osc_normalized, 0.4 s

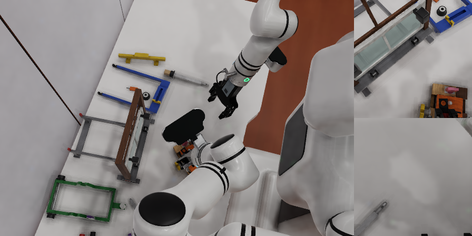R 229 -146 63, 21 22 -95, -71 70 0, 53. L 268 17 72, 27 -21 -94, -62 -79 0, 13. Camera 227 260 949, 11 -36 -93, -96 -29 0

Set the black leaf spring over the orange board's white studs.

[0.000, 0.000, 0.000, 0.000, 0.000, 0.000, -0.70, -0.034, -0.057, -0.031, -0.009, 0.003, -0.139, 1.00]
